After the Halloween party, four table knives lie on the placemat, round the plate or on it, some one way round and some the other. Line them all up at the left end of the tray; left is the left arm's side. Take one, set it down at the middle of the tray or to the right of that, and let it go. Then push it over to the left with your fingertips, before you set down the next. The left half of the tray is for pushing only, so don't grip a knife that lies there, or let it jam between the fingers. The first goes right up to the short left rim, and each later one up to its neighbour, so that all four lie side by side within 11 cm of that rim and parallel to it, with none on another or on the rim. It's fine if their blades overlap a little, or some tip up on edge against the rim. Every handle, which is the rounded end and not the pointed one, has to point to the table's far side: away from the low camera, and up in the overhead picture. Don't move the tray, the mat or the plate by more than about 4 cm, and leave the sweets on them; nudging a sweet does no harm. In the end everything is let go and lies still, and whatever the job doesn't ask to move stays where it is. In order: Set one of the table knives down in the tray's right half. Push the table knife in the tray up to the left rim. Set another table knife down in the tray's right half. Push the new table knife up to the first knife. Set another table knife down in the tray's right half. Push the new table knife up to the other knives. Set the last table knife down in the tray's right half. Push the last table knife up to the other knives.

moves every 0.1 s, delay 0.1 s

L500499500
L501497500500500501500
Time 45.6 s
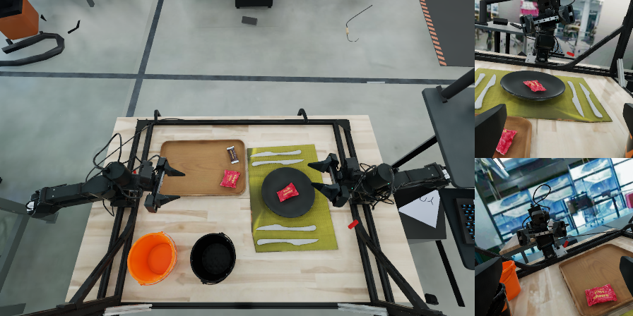C564 R551672321402486515509537593080 L448685316600504494495484401080

L502494499499500502500
L502491498499500504500
L504488499499500505500
L506486499499501506500
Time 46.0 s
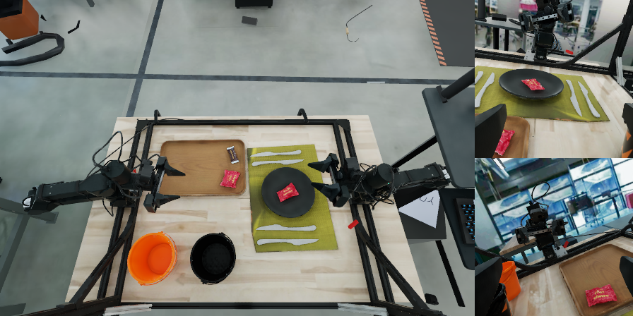C564 R551672321402486515509537592080 L449682315599510494495483402080

L508483498499501506500
L511482498498501508500
L515482497498501509500
L519482497499500510500
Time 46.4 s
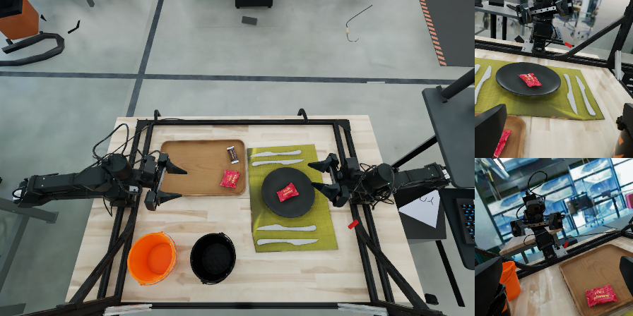C564 R551672321402486515509537592080 L452676314598518492495480402080

L522481496499500510500
L526484496499501511500
L530487494499501511500
L535490493500501512500
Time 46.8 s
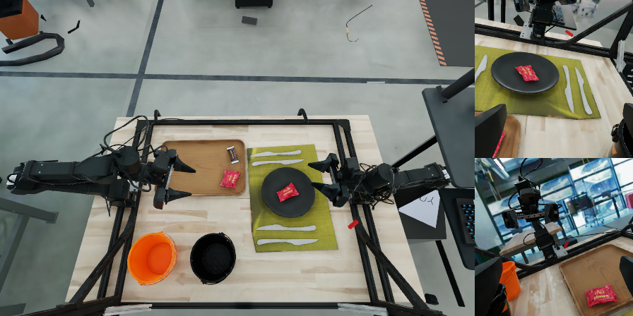C564 R551671321402486515509537592080 L462670313594533490498478403080

L538493492501501513500
L541496490501501512500
L543502487501501512500
L545508485502501513500
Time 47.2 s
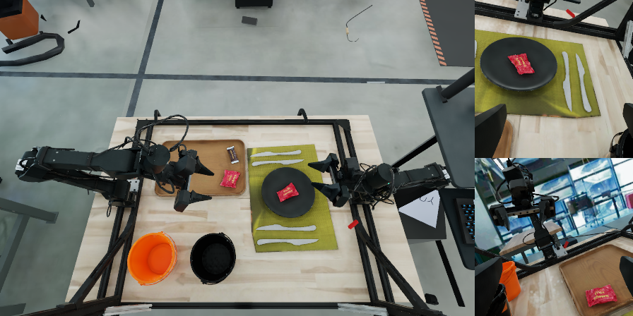C564 R551671321402486515509537592080 L478669309586550489500479402080

L546513484503501513500
L545518482503502513500
L544522480504502512500
L541527478504502512500
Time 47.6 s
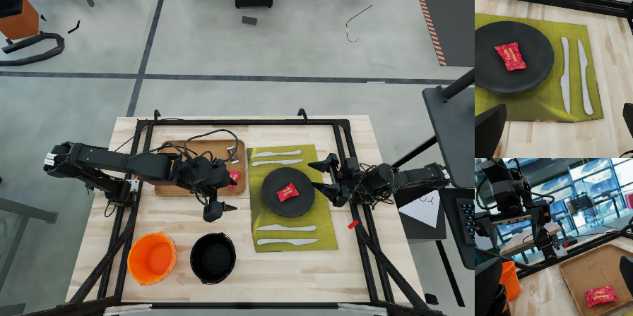C564 R551671321402486515509537592080 L496675302575565490502483402080

L539531477504501511500
L535533477504501510500
L531536477505501510500
L527537478505502509500
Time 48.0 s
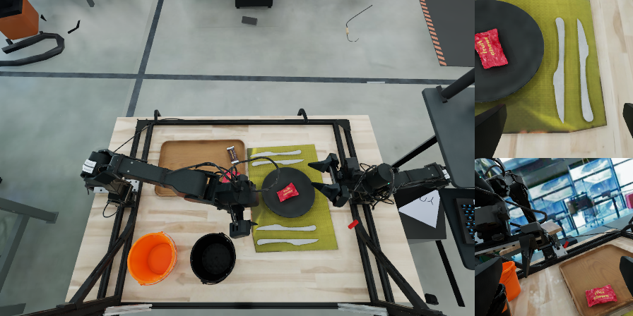C564 R551671321402486515509537592080 L512690292563578493502489401080

L523537479505502509500
L520536480504502508500
L516534482504501507500
L512531484503501505500
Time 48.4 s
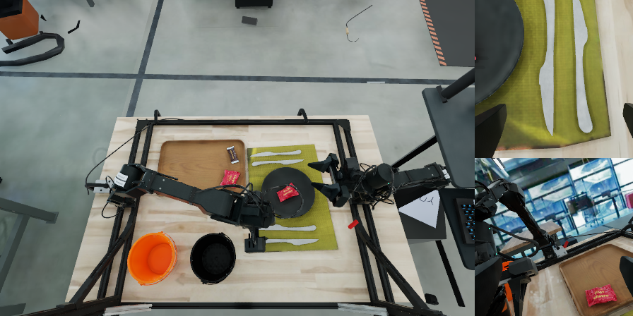C564 R551672321402486515509537592080 L519704285554584496500495400080

L509526487503501505500
L507521491503501504500
L505515493502501502500
L503509496
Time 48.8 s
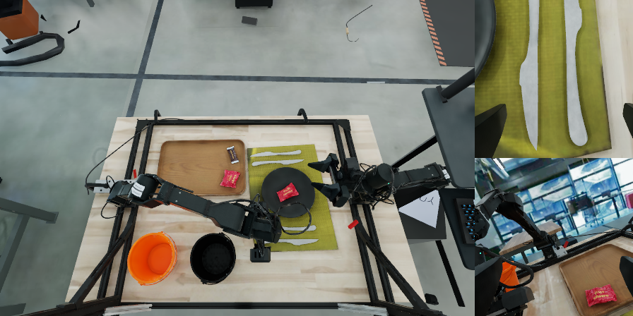C564 R551672321402486515509537592080 L522714280548588499499499400080

L502503499
hold
hold
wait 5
L505503499500499499460
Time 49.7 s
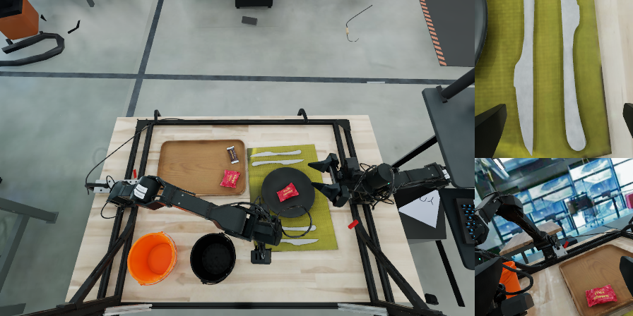C564 R551671321402486515509537592080 L522716279548588499498499400080

L509507497500499498460
L512509496500499497460
L511508496500499498478
L511507497500499498490
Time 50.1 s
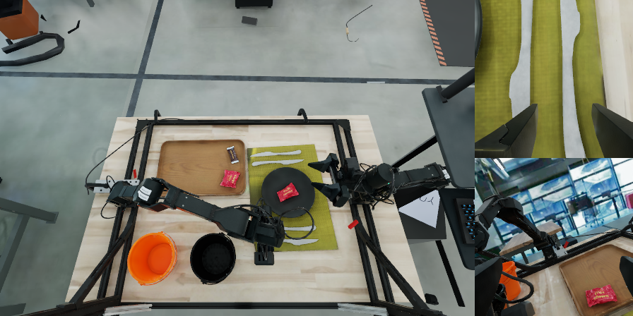C564 R551671321402486515509537592080 L527719278551586500500500400028

L509508497500500498500
L509507498500500498500
L508506497500500498500
L505504498
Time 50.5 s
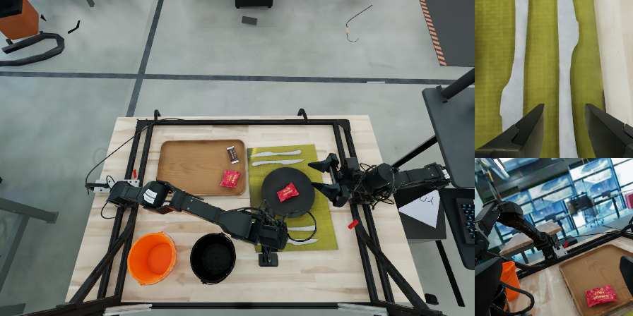C564 R551671321402486515509537592080 L530721277553585500500499400027

L503505499
L501506499
L501508501
L501506500
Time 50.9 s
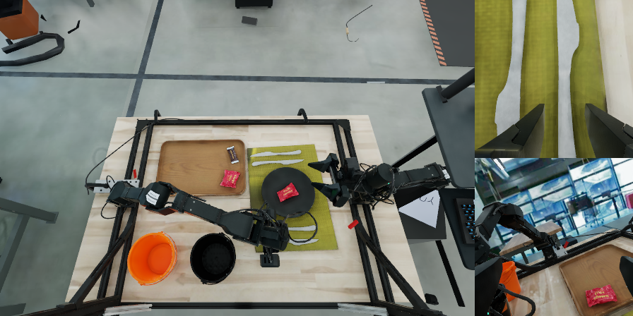C564 R551671321402486515509537592080 L531724277554584500500500400027

L501506500
L501506499
L501505499
L501505500
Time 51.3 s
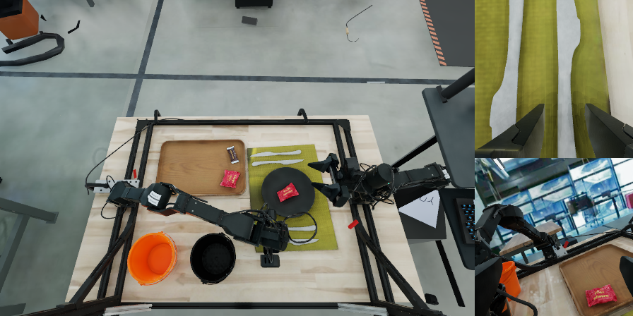C564 R551672321402486515509537592080 L531726277554584500500500400027

L501505500
L500505500
L501505500
L501505500
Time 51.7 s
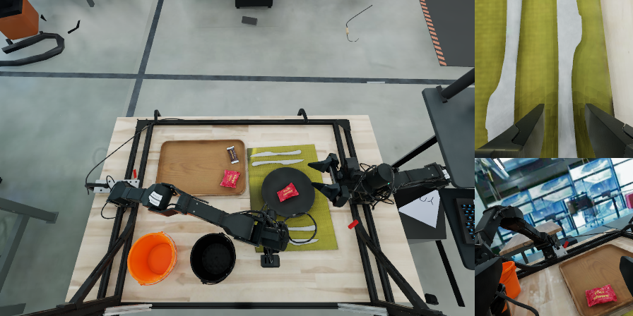C564 R551672321402486515509537592080 L532728277554584500500500400027

L501506499
L501504499
L501504499
L500503500
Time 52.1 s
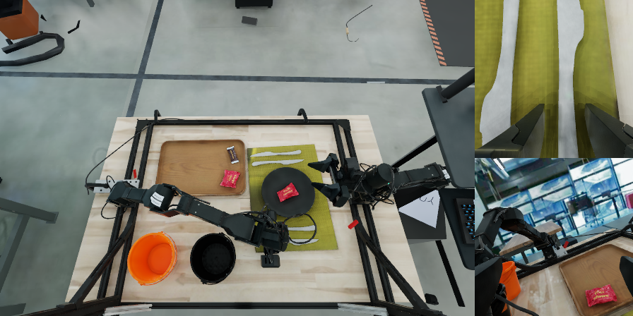C564 R551672321402486515509537592080 L532730277553585500501500400027

hold
hold
hold
hold
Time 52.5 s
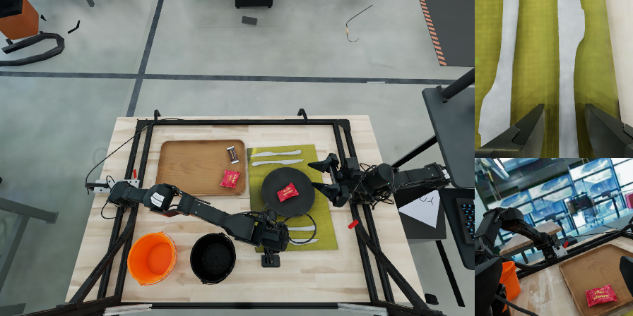C564 R551672321402486515509537592080 L532730277554584500501500400027

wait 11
L500499500500500500473
L500499500500500500473
L500501499500500500485
L501500500500500500490
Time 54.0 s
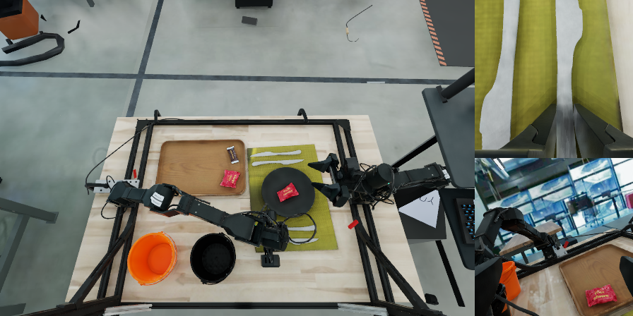C564 R551672321402486515509537592080 L532730277554584500501500400011

L501499499500500500490
L501499500500500499490
L500494499
L500489501
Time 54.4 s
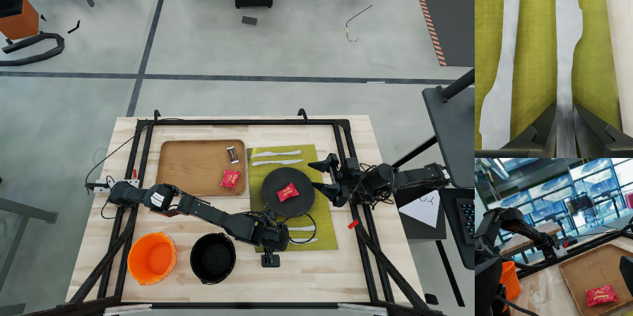C564 R551672321402486515509537592080 L532730277554584500501500400011

L500484500
L500482500
L500483499
L501489499
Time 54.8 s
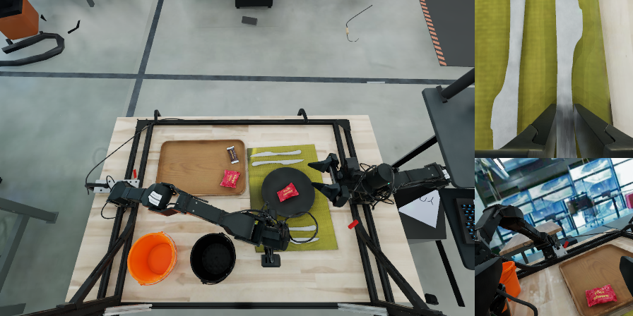C564 R551672321402486515509537592080 L532725277553585500501500400011

L501494500
hold
hold
hold
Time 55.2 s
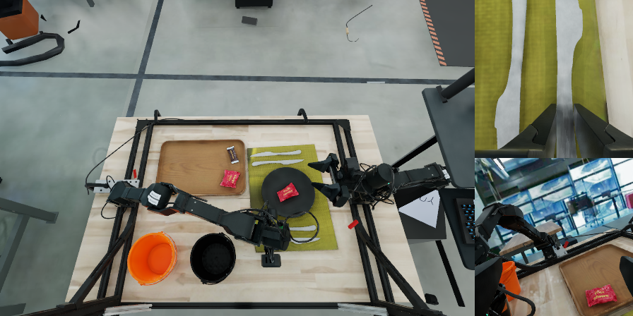C564 R551672321402486515509537592080 L532723277553585500501500400011

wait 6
L500499502
L498497508502502502490
L495495517504504504490
L491491525506507505490
L488489531507509506490
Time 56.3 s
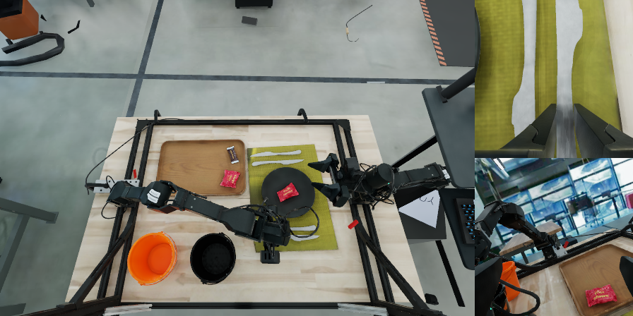C564 R551672321402486515509537592080 L531721281551586501497503400011

L484487536508511508490
L479485541508513509490
L475484544508514509490
L472483544507515510490
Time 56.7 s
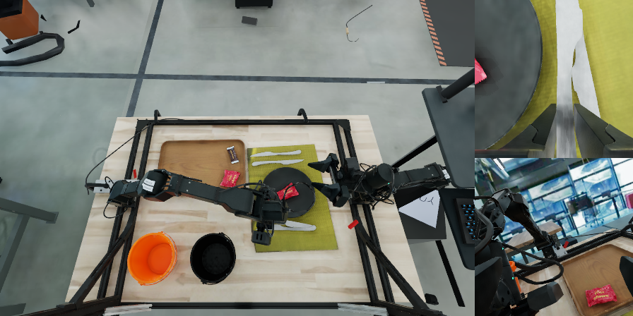C564 R551672321402486515509537592080 L524715296542591502480512403011

L468481544506516510490
L464479543505517510490
L462480539504517510490
L460481535503516510490
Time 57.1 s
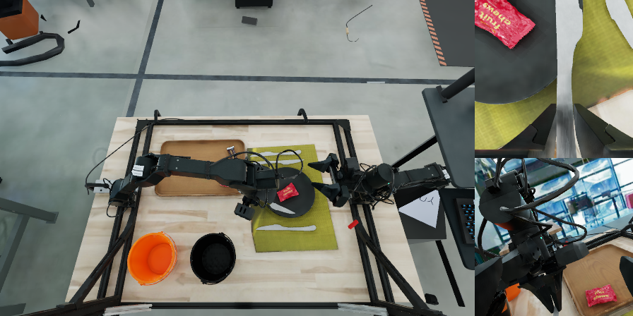C564 R551671321402486515509537592080 L511706314530595501457514411011

L460481532502516509490
L461480529500515508490
L463482524499514507490
L465484519499513506490
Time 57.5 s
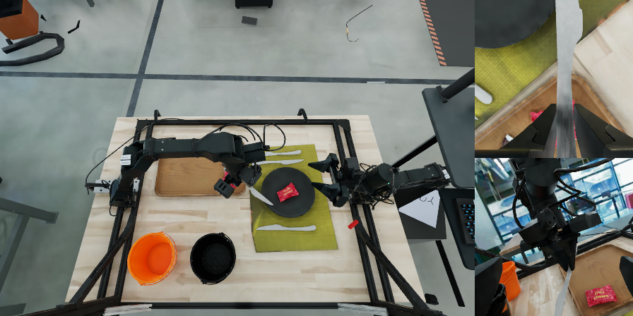C564 R551671321402486515509537592080 L494696328517598496436508424011

L470487514498512505490
L475489511498509504490
L481492507499506502490
L489495504499504501490
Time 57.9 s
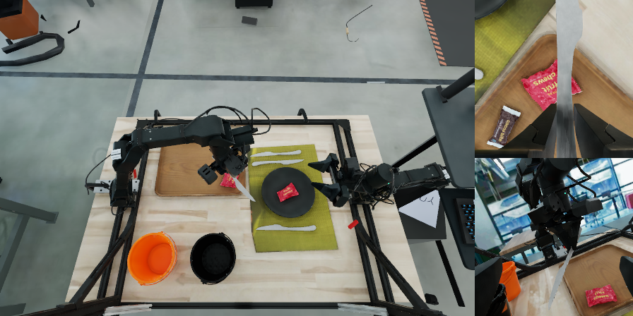C564 R551671321402486515509537592080 L484691332511599491426503433011

L495499501
hold
hold
hold
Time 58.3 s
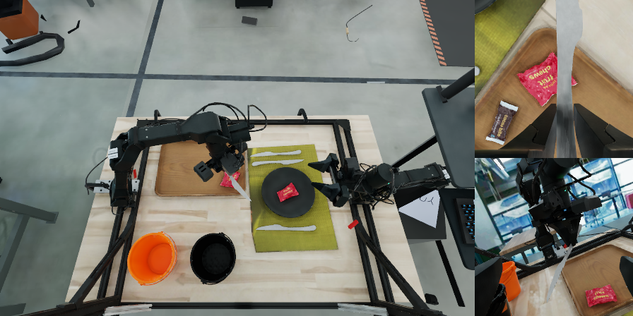C564 R551671321402486515509537592080 L483691333510599490425502434011

hold
L500502501
L499505504500502501490
L498509508499505502490
L496512513498508502490
L495516516497509502490
L493519519496511503490
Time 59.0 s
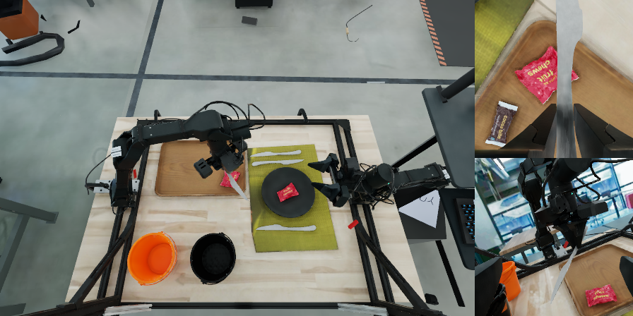C564 R551672321402486515509537592080 L482694336507599487420498440011

L491522520495513503490
L489523522494514502490
L487525523492514501490
L486525524492515500490
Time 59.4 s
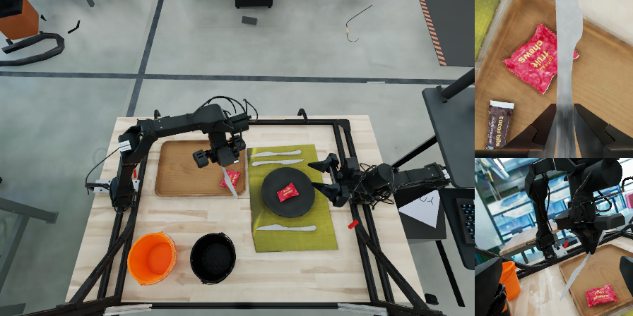C564 R551672321402486515509537592080 L477703344501598478411491455011

L484525522491515499490
L483524522491515498490
L483524521491514496490
L483522519491513495490
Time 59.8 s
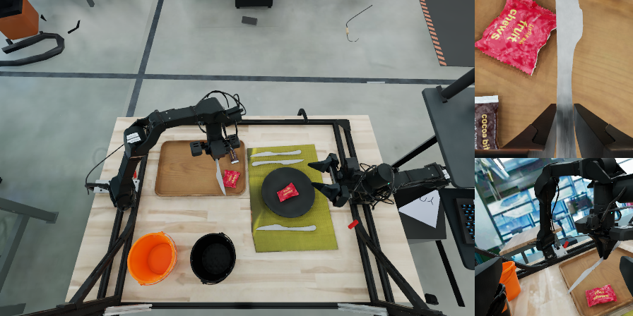C564 R551672321402486515509537592080 L470714354498593464403489478011

L483520517491511495490
L484519515491510494490
L485517512492509494490
L487514511493508494490
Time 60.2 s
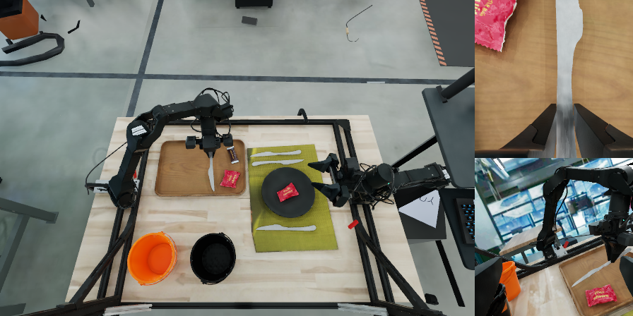C564 R551672321402486515509537592080 L464721360499589454401495491011

L490511508495506495490
L492507505496504496490
L495504503498502498490
L498502501
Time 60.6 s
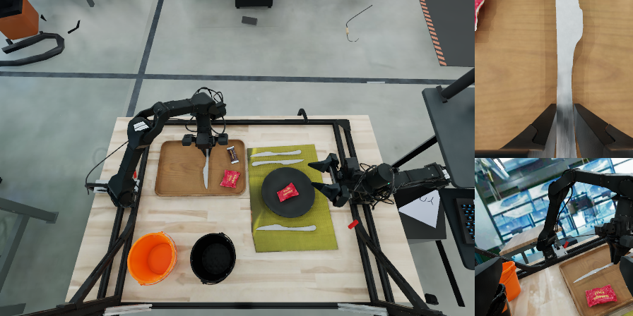C564 R551671321402486515509537592080 L460725363502586448400501498011

hold
hold
hold
hold
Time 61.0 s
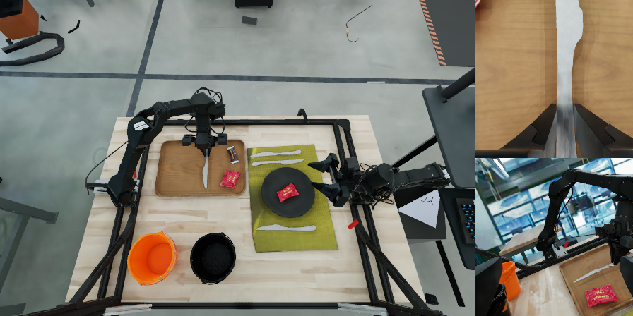C564 R551671321402486515509537592080 L460726363502585448400501499011

L500502500
L500504499
L500505499
L500505499
L500505499
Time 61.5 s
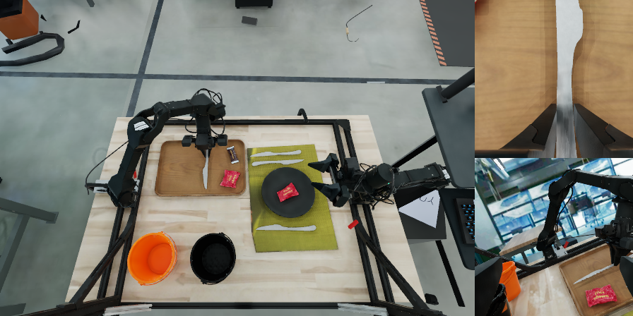C564 R551671321402486515509537592080 L460727362502586448400502499011

L500505499
L500505499
L500505498
L501505498
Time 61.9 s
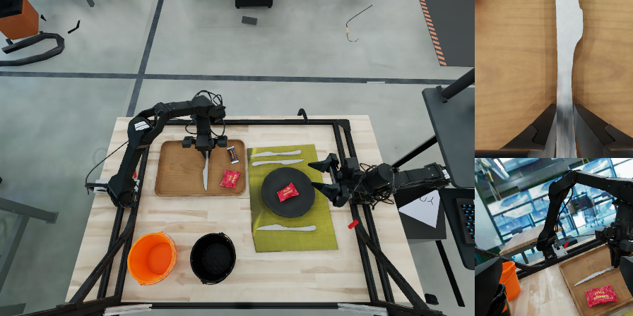C564 R551671321402486515509537592080 L460729362502586448400502499011

L500505498
L500505498
L500503499
hold
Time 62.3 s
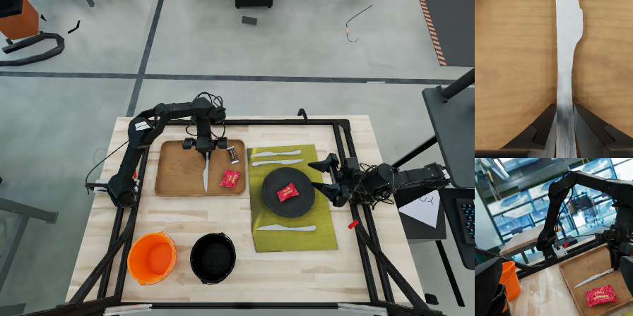C564 R551671321402486515509537592080 L460730361502586448400502499011

hold
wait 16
L500498500508500500540
L500497501516500500540
L502494501520500500540
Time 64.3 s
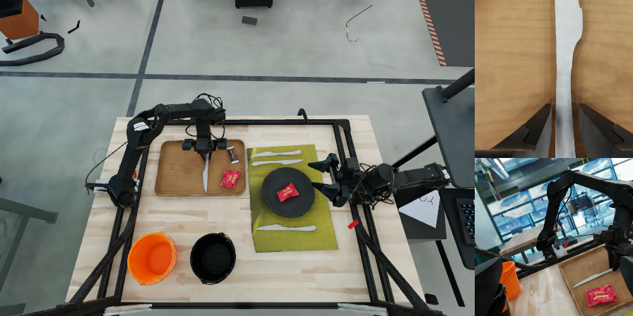C564 R551672321402486515509537592080 L460730361502590457400501499038

L500494502520499500540
L500494501520499499528
L502494502520499499515
L501494502520499499500
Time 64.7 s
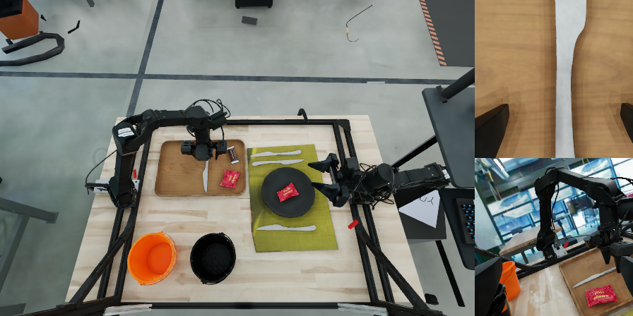C564 R551672321402486515509537592080 L460729361501598480400501500078

L501493501520499499500
L501496501512477500500
L501497501503455499500
L500498501498444498500
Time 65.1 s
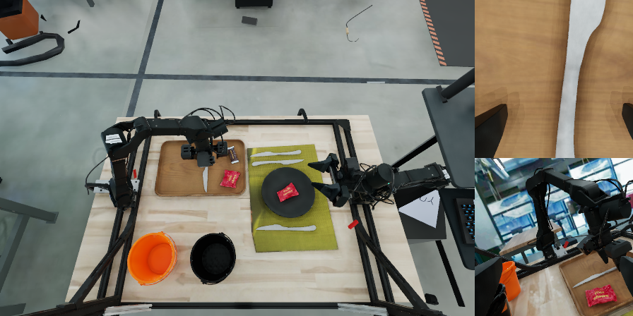C564 R551672321402486515509537592080 L460727362501600501404502470079

L500498501498444499500
L502497500498445498500
L501498500498444498500
L500499500498444499500
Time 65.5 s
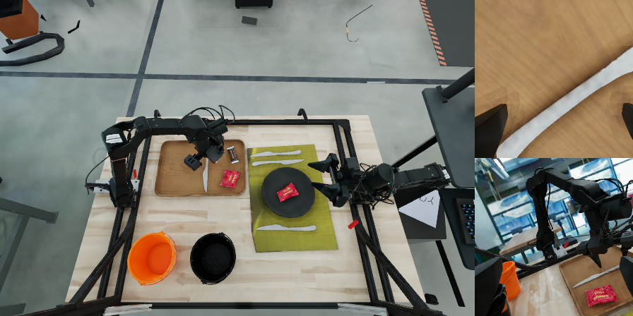C564 R551672321402486515509537592080 L460727361500600501444501417079

L500498501498445499500
L501498501499467499500
L501499501500489499500
L501499501
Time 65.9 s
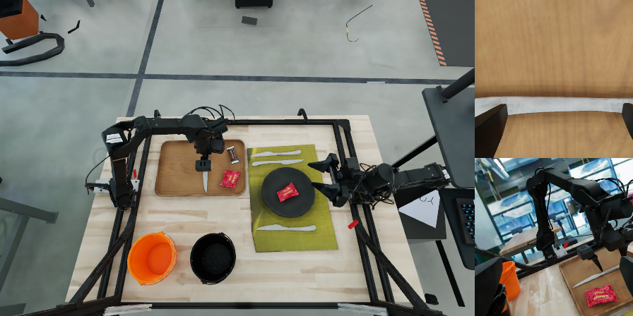C564 R551672321402486515509537592080 L460727362500600500499500400079

L501498500
L501497500
L501498500
L501498501
L501498501
L501498501
L501498500
L502497501
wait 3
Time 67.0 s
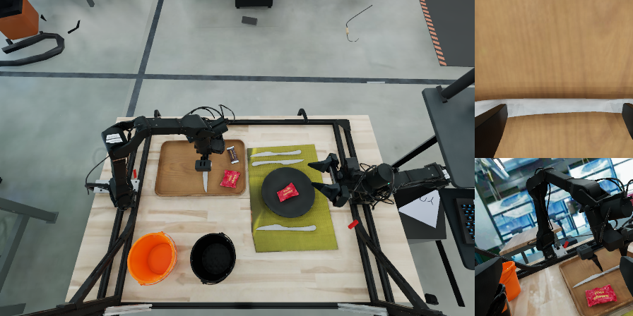C564 R551672321402486515509537592080 L460727362501600501500501400079

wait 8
L504500503500500495500
L509500506500500490500
L511501508500500488500
L511501508501501488500
L506507504500500493500
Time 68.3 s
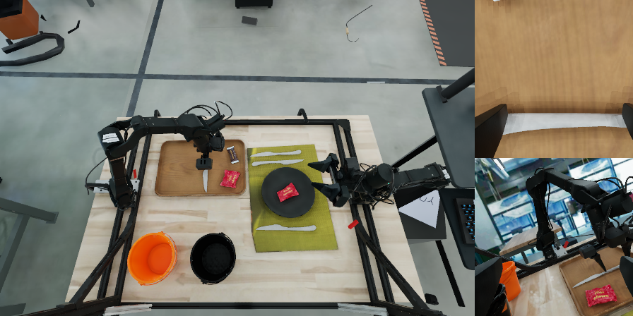C564 R551672321402486515509537592080 L463727364513599501500501400079

L502512502
L494509500
L488504499
L484502500
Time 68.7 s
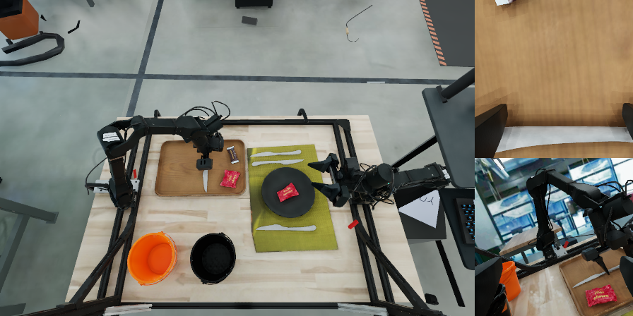C564 R551672321402486515509537592080 L462730365518598501500501400079

L484501500
L485501500
L488501500
L488501500
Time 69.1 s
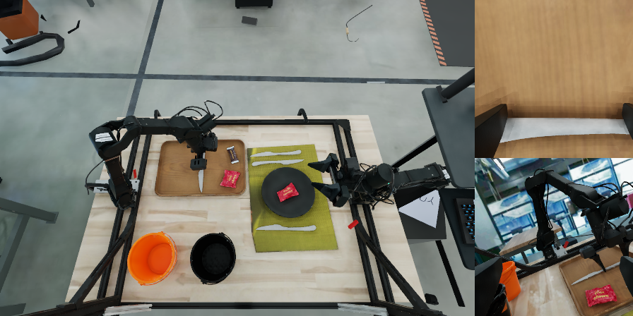C564 R551672321402486515509537592080 L457730365518598501500501400079

L486501499
L484501499
L484501500
L485502500
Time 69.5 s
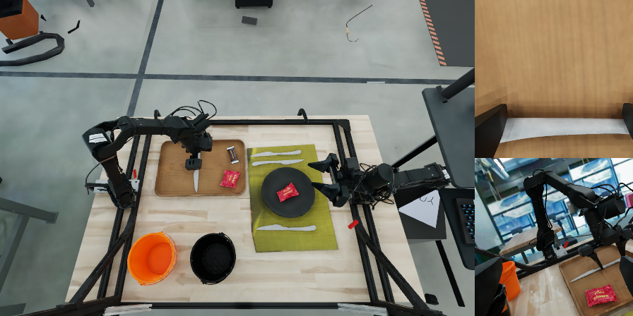C564 R551672321402486515509537592080 L451730365518598501500501400079

L488502499
L488501500
L487500500
L485500500
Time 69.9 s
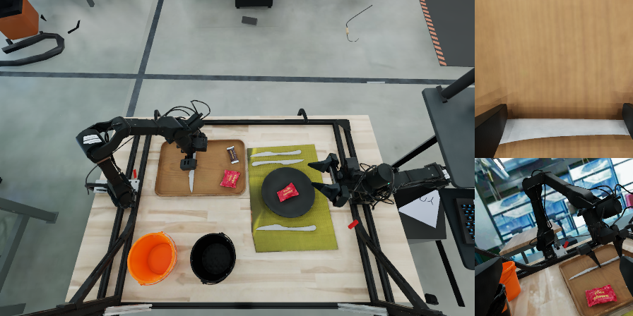C564 R551672321402486515509537592080 L447730365518598501500501400079

L484501499501501501500
L484501500
L488500500
L489500501
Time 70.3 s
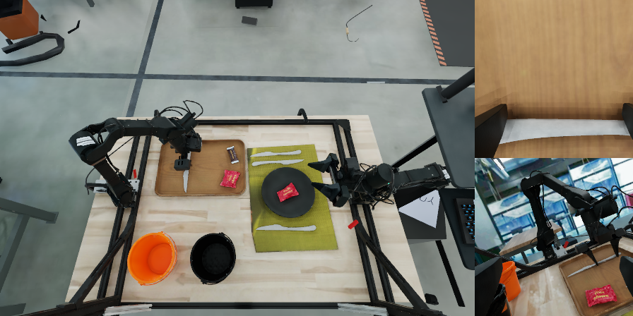C564 R551672321402486515509537592080 L440730365518598501500501400079

L486501500
L484501500
L484501500
L485501500
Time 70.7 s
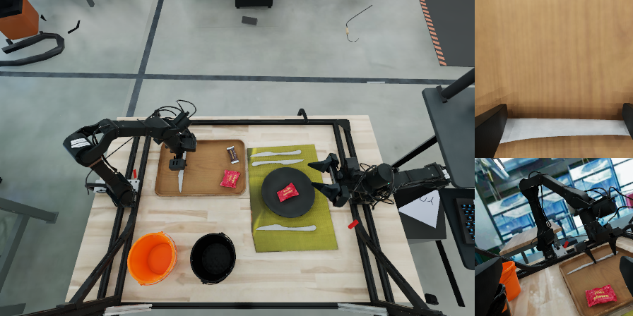C564 R551672321402486515509537592080 L436730364518598501500501400079

L488501499
L488501499
L486500500
L484501500
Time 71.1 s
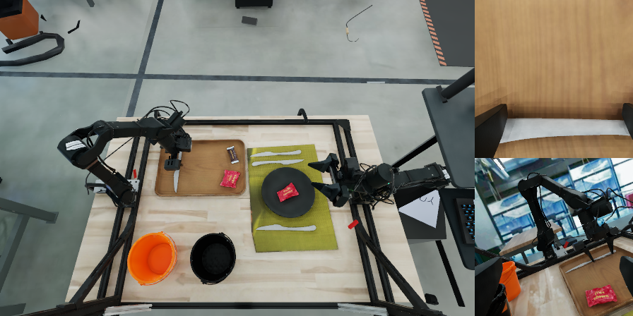C564 R551671321402486515509537592080 L431730364518598501500501400079

L485501499
L484501499
L488501500
L488501499
